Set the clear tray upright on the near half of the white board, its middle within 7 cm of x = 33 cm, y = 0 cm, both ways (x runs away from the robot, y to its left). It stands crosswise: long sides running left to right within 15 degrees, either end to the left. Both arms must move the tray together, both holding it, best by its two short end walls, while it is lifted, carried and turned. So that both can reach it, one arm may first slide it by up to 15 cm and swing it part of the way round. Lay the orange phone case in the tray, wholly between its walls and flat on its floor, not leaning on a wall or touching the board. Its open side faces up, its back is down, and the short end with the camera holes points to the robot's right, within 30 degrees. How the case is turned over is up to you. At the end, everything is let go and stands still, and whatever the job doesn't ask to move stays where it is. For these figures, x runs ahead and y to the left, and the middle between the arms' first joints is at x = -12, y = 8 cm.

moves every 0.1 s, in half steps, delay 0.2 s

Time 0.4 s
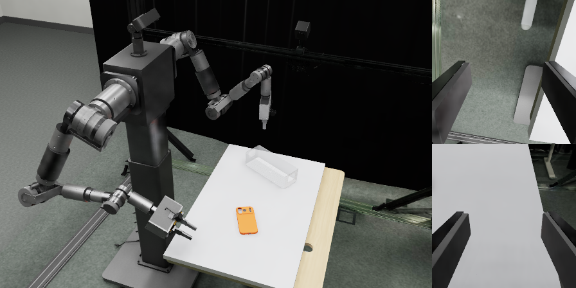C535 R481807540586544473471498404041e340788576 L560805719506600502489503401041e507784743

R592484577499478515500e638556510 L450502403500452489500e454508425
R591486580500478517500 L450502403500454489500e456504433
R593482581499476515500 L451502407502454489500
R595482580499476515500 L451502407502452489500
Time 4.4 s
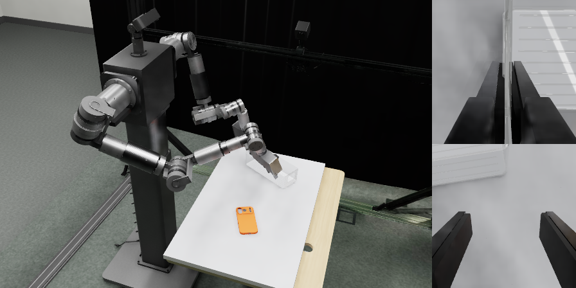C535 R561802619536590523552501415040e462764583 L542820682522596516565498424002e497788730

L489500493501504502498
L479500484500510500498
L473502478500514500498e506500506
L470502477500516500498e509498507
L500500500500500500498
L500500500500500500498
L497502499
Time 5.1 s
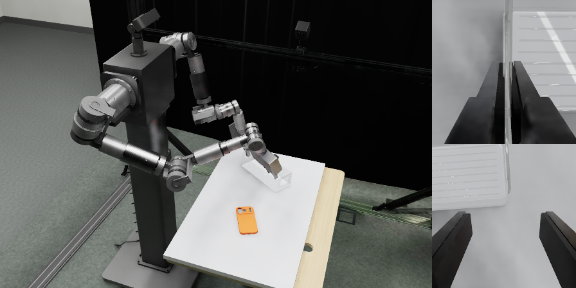C535 R561802619536590523552501415040e462764583 L538820679522597514559498420002e498788730

hold
hold
hold
hold
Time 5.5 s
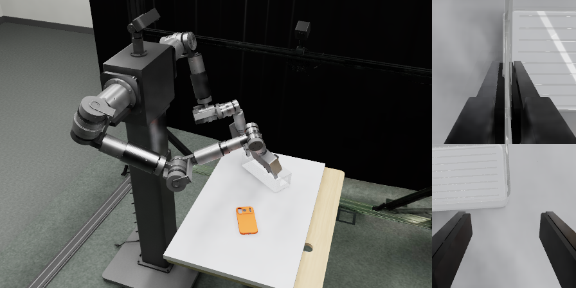C535 R561802619536590523552501415040e462765583 L538820679522597514558499419002e498788731

R506504506504498494500
R515508512509496488500
R518518515512492485500
R523520515514492480500
R519518512513494483500
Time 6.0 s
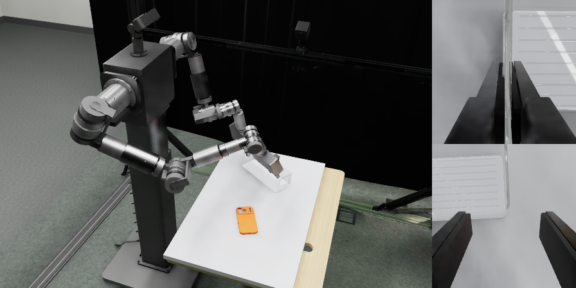C535 R564804621543586529555500417040e460768582 L538820679522596514558499419002e499788731

R514518510510494488500e484520480
R508512504504498494500e495510481
R500508494
hold
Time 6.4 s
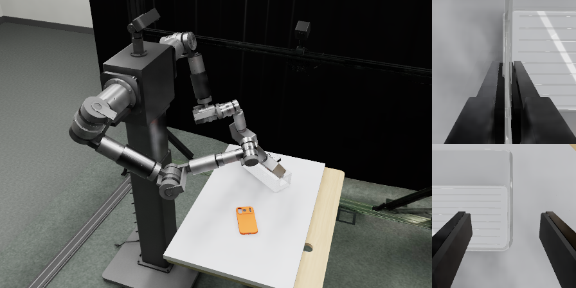C535 R568806623550578537558501419040e456772580 L538820679522596514558499419002e499788731

hold
hold
R505510502500502500493
R510518505500502500493
R519532512500502500488
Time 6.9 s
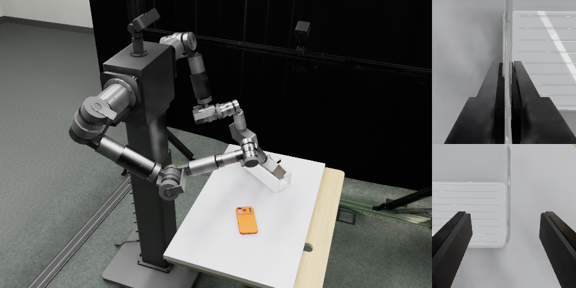C535 R569807623551578536558500418036e456772580 L538820679522596514558499419002e499788731

R526544520500502500490
R525544521501500502485
R522538520501500502485e518478504
R516526515500500500489e515484499
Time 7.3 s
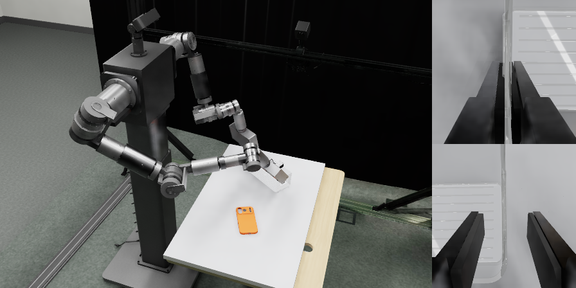C535 R573816626551579535556501417016e458770582 L538820679522596514558499419002e499788731

R511518507498498501491
R506508504500498500495
hold
hold
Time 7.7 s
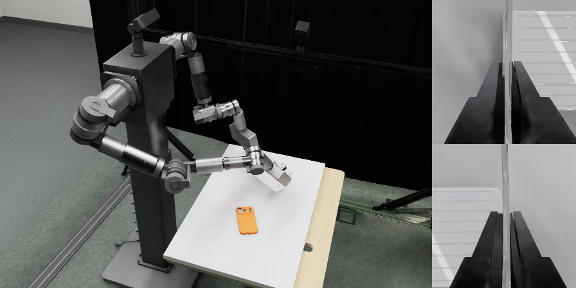C535 R576819628550578536557501418003e460768582 L539820680522596514559498419002e499788731

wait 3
R500492500 L500492500
R500482500 L500484500
R490470491500506500498 L499470496500504500498
R479460482500510500498 L495460491500510500498
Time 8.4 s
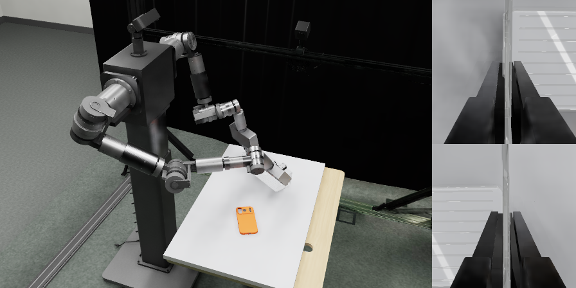C535 R576818629550579536557501418003e460768582 L538819680522596515559499419002e499787731

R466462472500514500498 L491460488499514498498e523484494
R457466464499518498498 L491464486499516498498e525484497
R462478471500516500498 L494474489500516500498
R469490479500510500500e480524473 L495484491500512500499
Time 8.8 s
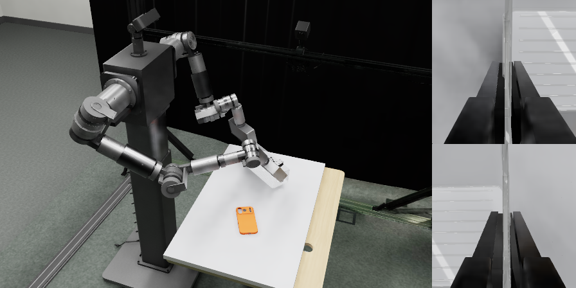C535 R569809623554579530548501412000e456773579 L536811678523596513551499414002e502785729

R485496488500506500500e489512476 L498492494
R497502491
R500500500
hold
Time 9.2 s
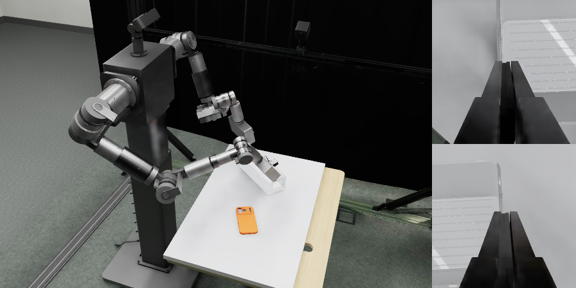C535 R565808620555579528544501410000e453776576 L536809677524596511546499411000e504784728

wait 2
R497500499500500500530 L500500500500500500530
R495500498500498500530 L498502501500498500530
R488500496500496500514 L496504501500496500514
R482498492500494500500 L494504500
R487506494e493508475 L494510502500496500500
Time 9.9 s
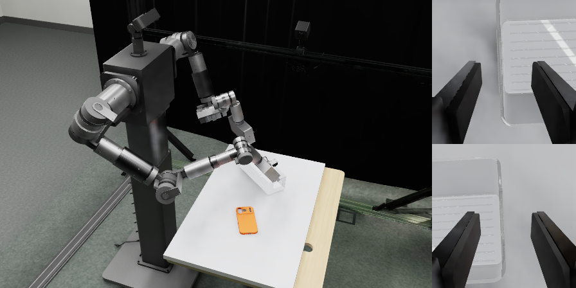C535 R564808620555579528545501411030e452777575 L536809677524596511547498412030e503784728

R492512496499496498500e494506477 L497516503500494500500
R507528502499496498494 L501528504500496500493e502506518
R521540511500498500494 L506536504500498500493e503508526
R523542515499500503485 L510536509502500499485
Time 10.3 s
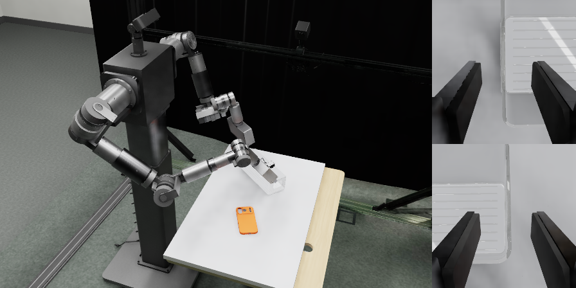C535 R564810619555578530548500412026e451778573 L535812676524596511549498413025e503785730

R521538518501500502485 L507536508500500500486
R516526513500498500490 L505526507500498500490
R509516507500500500492 L502516506503498501492
R506506504500500500495 L501508502
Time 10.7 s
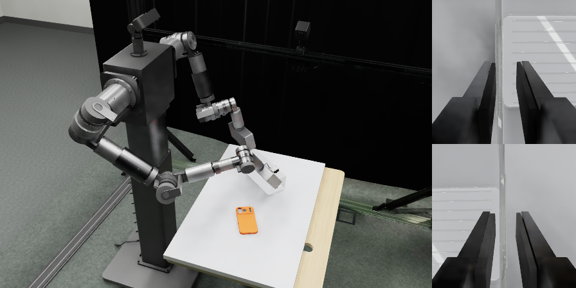C535 R568819622554579530548501412005e452777575 L537819677524596511549498413003e503786733

R500500500 L500500500500500500500
R500500500 L500500500
hold
hold
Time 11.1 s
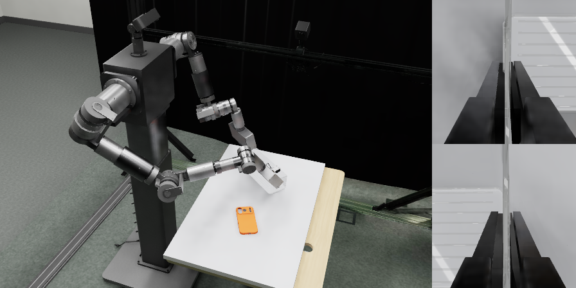C535 R569818623554578531548501412003e453776576 L538818679525596512550498413002e503786734

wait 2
R500496500 L500496500
R500490500 L500494500
R497478499 L499484498
R494472496500502500498 L499476496500502500500
R485466488500508500498 L497468492499508498500
R474464482499512498498 L494466489499512498500
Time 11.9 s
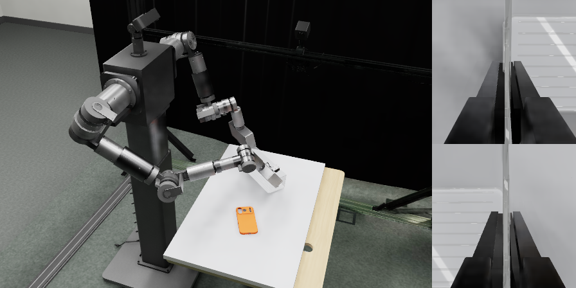C535 R567816623553579530547502412002e453776575 L537815679524596512549499413002e504785733

R466470476501512497498e478520474 L493470488500512500500
R463478473500514500498e477520472 L493476486500512500500
R470486477498510501498 L494484489500510500500
R480490486499506498498 L495490493500508500500
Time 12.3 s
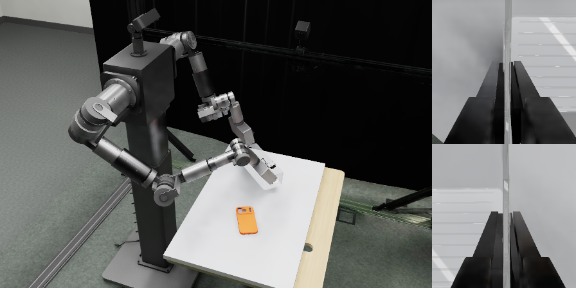C535 R561809618556579524539501408002e450779572 L536809676526596510540498408002e505784730

R491496493 L499496496
hold
hold
hold
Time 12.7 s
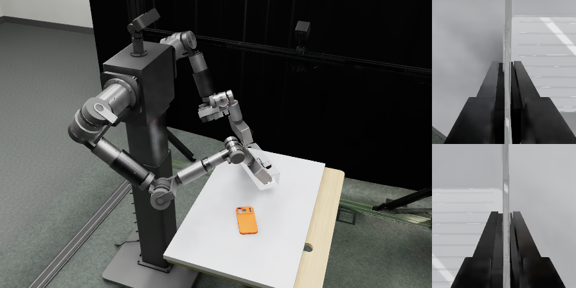C535 R558808616557579523535501406002e447781570 L535808675526596509537498407002e506783730

R487500494500504500498 L497500497500504500500
R476500485500510500498 L495500491500508500500
R451502471500518500498 L489500483500518500500
R430502460500524500498 L485500476500526500500
R412504451502532499498 L484502468500530500500
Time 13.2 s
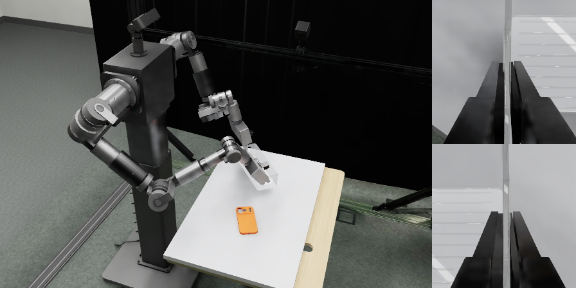C535 R553807613559579518529500404002e442785570 L534808673527596507530499405003e507782729

R402504446502536499498 L482502462500536500500
R395506451500536500498 L482502457500536500500
R396506453500536500498 L483500453500536500500e491500482
R395506457502536499498 L482500451499536498500e485502476
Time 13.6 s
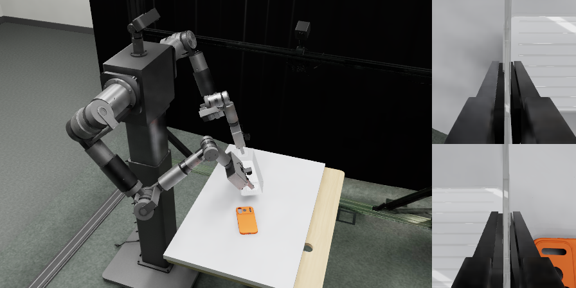C535 R532808602562579502503500400002e428793569 L530808665527596499504498400002e508781728

R393506458500536500498 L478502444500536500500
R400508464501534502498 L481506447500534500500
R408510470503532501498 L483506449500532500500
R429520479502526499498 L486516461502526499500e478506480
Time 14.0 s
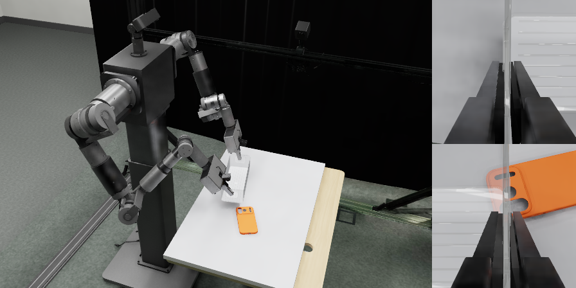C535 R511808592560579485475501403002e412799572 L526809653526596491476498403002e507780724

R446530486500520500498e437512519 L491524469500518500500e467516486
R465538491501510502498e449508512 L487536481499510503500
R483540500 L495538493
R493532498 L497532499
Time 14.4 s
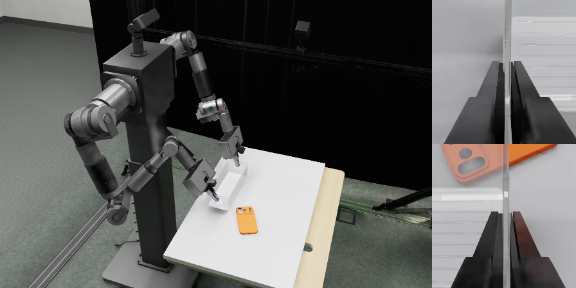C535 R499813588558578476460502408002e401802575 L524813646525596488462498408002e504781722

R497524499 L499524503e466520500
R497516499 L501514502e464520494
R497508499 L494510500
L496504501
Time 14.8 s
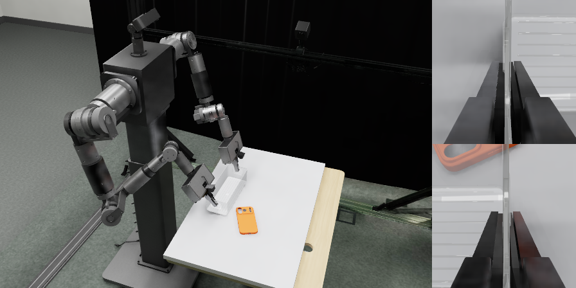C535 R499819587557579477460502408002e396802574 L523819646525596488461498408002e501784723

L498502501
hold
hold
R500502500500502500520 L500500500500502500520
R500500500500502500520 L500500500500500500520
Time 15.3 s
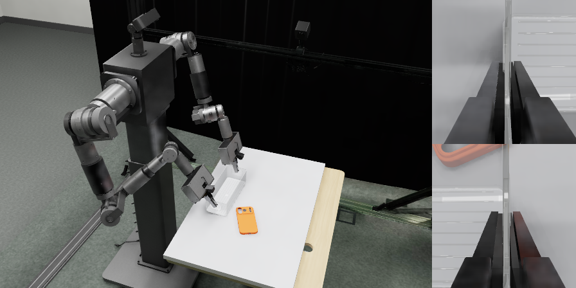C535 R499819587557579477460502408002e396802574 L523819646525596488461498408002e499785723

R501500502500500500507 L500500500500500500505
hold
hold
hold
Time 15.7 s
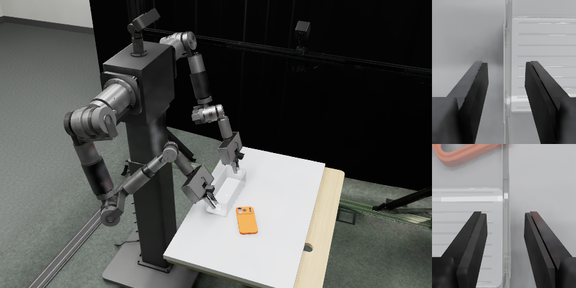C535 R499819587557579476460501408022e396802575 L524819646525596488461498408022e499785723

R498500501
R498498501 L500498500
R489484504500500500507 L496482501500500500508
R479472508500500500507 L491466503500500500508e484500480
R477458513502504499540 L491452499492502503500e486500484
R477450513505508502540 L492444495486504507500
R499458509511516507531 L505448490474506510500
R520466503514526508512 L515454482462508514500
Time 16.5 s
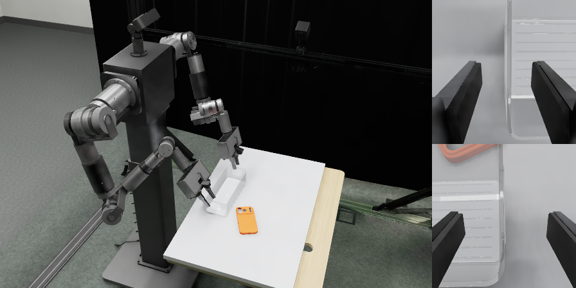C535 R492812589554580476457502410068e400801579 L522810647523596484460494409029e498785723

R545478496519536512500e593472562 L524466483457510518500
R564490489525544516500 L529474481452512520500
R572492489527546516500 L532478482450512520500
R572492489527546516500 L532480484452510520500e502518580
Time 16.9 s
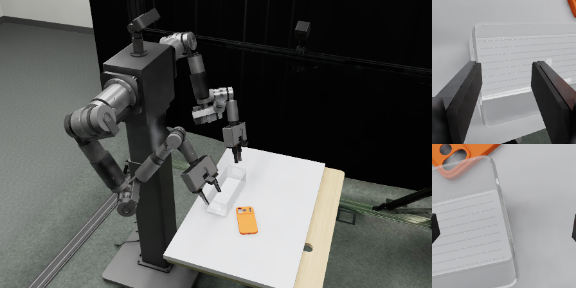C535 R500808587539589474434507425080e416796589 L526801640507587451454459421029e498788731

R572494487526546518500e612442493 L533480486453510522500e501514574
R572494487525544516500e609438473 L536484489454510519500
R575492477523544515500 L537480484453510522500
R572494482526546518500 L532480484451510522500
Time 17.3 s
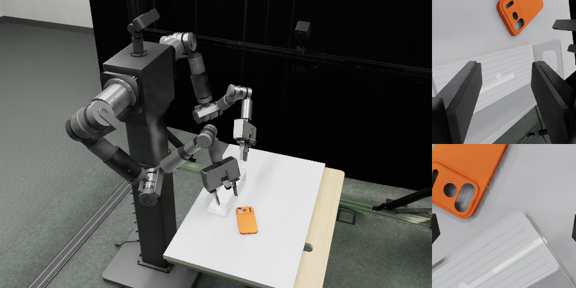C535 R515809584518597482411509456080e439784592 L531794634489561421455426449029e497791743

R564504488523540515500e578436468 L536478483451510522500
R553516489519532512500e559450457 L534480481453512523500
R536538483512522509500 L534480481458510519500
R522554490506514506500 L529480481464508517500
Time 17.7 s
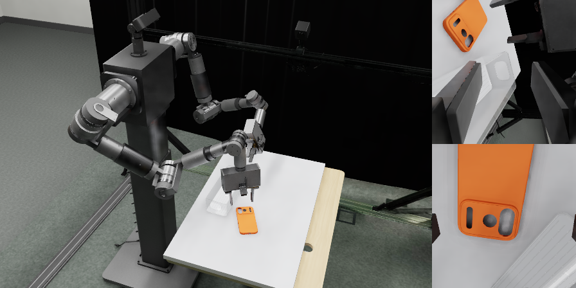C535 R528812581503600496401502487080e454773588 L537790630472525407466407486029e496792746

R508558497504506505500 L521484486474506511500
R500554500e490516478 L514490491484502508500
R496538499e491516476 L507494495491502505500
R495522491 Le513496512
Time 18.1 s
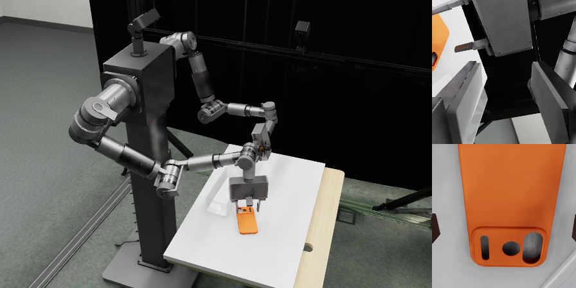C535 R532822581501600501400501493080e456771584 L541787627467503406474404507029e500789742

R499508496 Le510498516
hold
hold
hold
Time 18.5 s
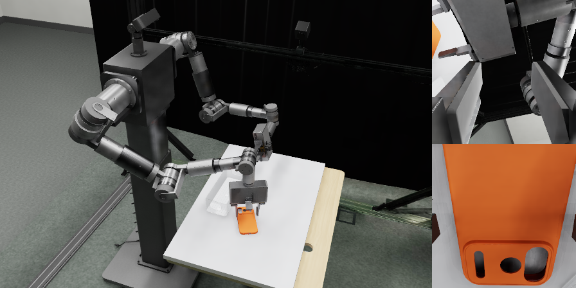C535 R531825579500600500400500493080e455772582 L541786627466501406475403508029e501788742

R498504501
R497508499
R497514497
R497518497500502500500
R497514499e495508481
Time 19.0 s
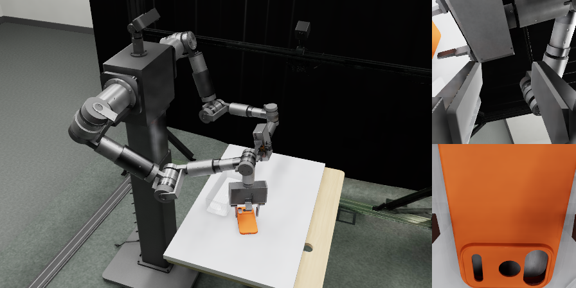C535 R531826579501600500400501493080e455773581 L541786627466501406475403508029e501788742

R498510501e496506478
R499506492
hold
hold
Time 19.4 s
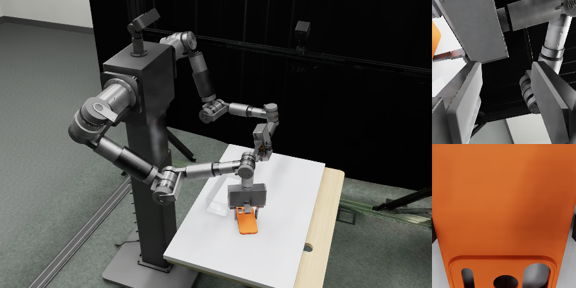C535 R530829579500600500400500494080e454774579 L541786627466501406475403508029e501788742

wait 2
R501506502
R503512501
R500508500500500500495
R500502500500500500495
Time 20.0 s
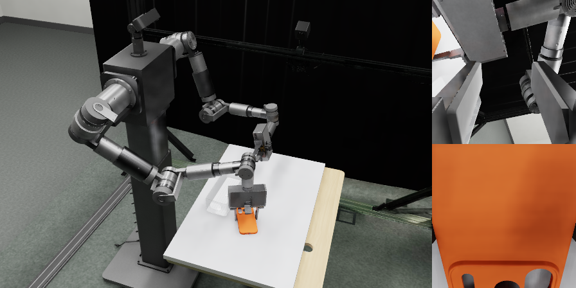C535 R531830579500600500400500493080e454775579 L541786627466501406475403508029e501788742

R500500500500500500492
R500500500500500500492
R500500500500500500492
R500500500500500500495
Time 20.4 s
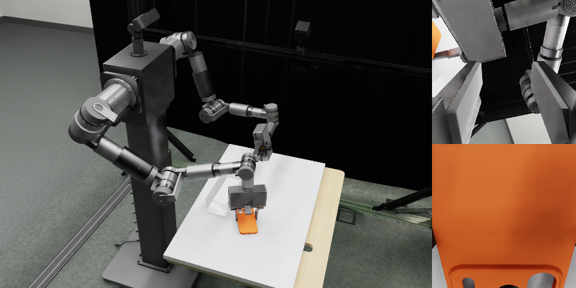C535 R531830579500600500400500493075e454774579 L541786627466501406475403508029e501788742

R500500500500500500495
R500500500500500500506
hold
hold
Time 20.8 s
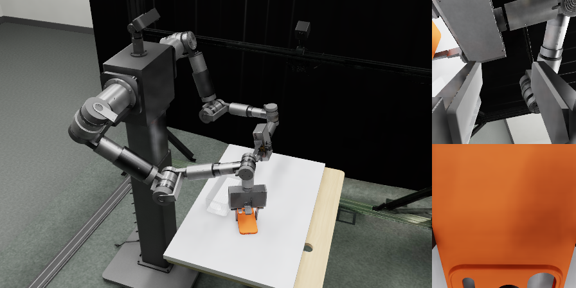C535 R531830579500600500400500493075e454774579 L541786627466501406475403508029e501788742

hold
R500486500
R500472500
R502448499
R503428501
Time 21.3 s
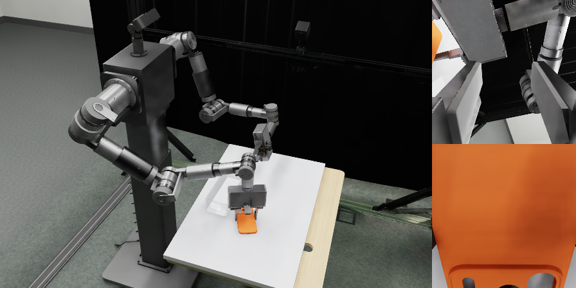C535 R530829579499600500400499494075e454774579 L541786627466501406475403508029e501788742

R505416507509500497500
R504412511517502494500e516482475 Le505500513
R502422516530504489500e506494470 Le505500515
R502434516539504486500
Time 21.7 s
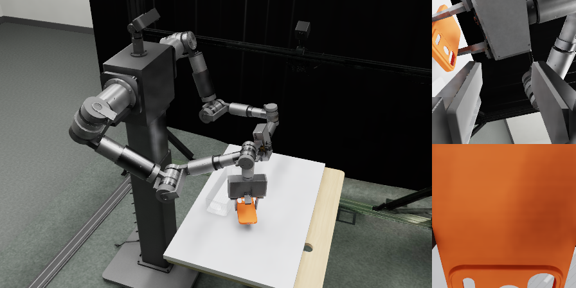C535 R530812582501600507400501494075e457771577 L541786627466500406475403508029e501788742

R497442522548504487500
R495448527552504485500
R496448529554506485500
R494448530555506486500
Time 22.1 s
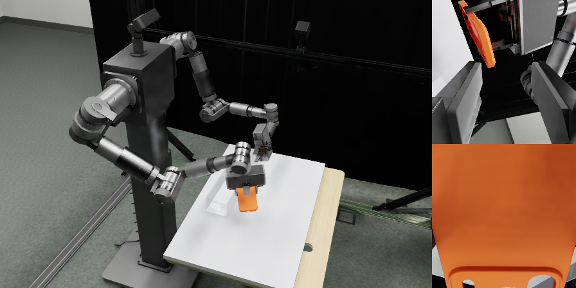C535 R530797587512590541401514499075e456771574 L541786627466501406475403508029e502788743

R494450530555506486500e478520499 L497500499
R495448532554506485500e475522503
R493452528553504487500 L496500489e504500505
R494450530555504486500 L492500479e504498501
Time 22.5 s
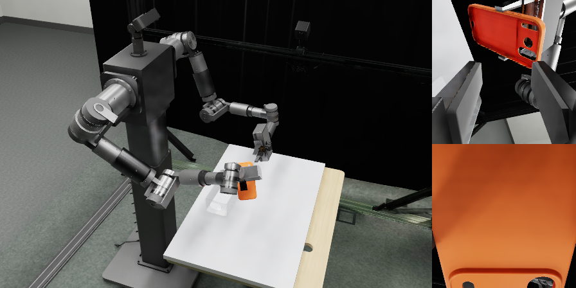C535 R529785594524564573403524511075e453774576 L541787627466501406475403508029e502788743

R495448532557506486500 L486502469
R495450532555504486500 L483500459
R494454530548504487500e473520525 L482496457
R495458527543504489500e471522521 L484496461
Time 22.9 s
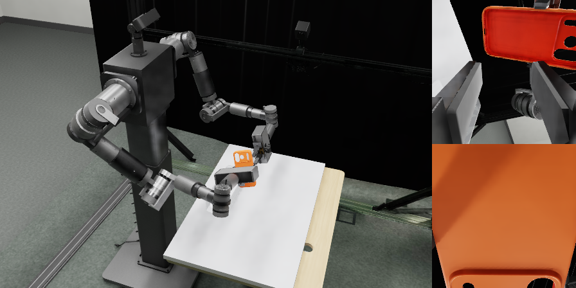C535 R528773600532527591407527525075e448778581 L539787621466501406475403508029e502787742

R494480517530502493500 L487498471
R496486512520500497500 L492498479
R498492507510500498500 L497498491e506498506
Re494506496 L497498497e507500512
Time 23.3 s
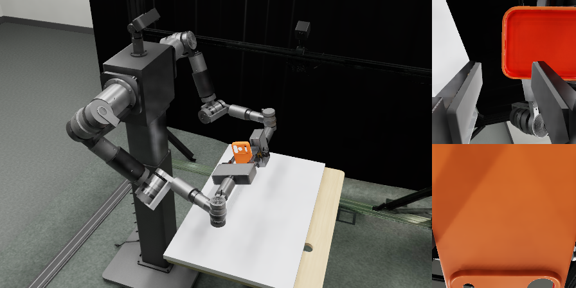C535 R528766604534502594409526533075e445780585 L537786615466501406475403508029e502787738

Re495506493
hold
hold
hold
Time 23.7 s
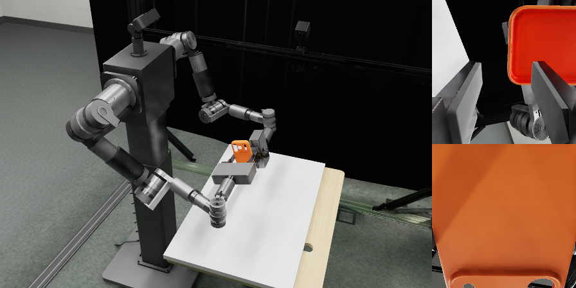C535 R528766604535500594410527533075e444781586 L537787614466501406475403508029e503787738

L496500489
L493498475
L485494459499500498495
L482492449499500496495
L482494457499502498495e511490483
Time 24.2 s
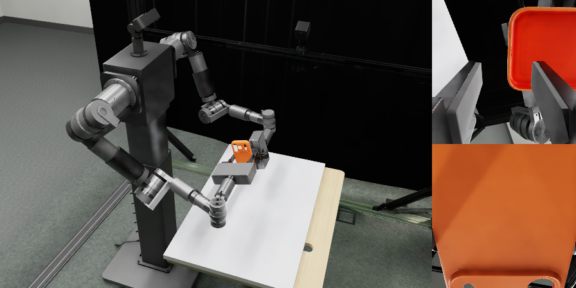C535 R528766604535500594410527533075e444781586 L535786610466501406475404508026e503786736

L486494467e514488493
L491500480500500500489
L494500489500500500495
L496500495500500500492
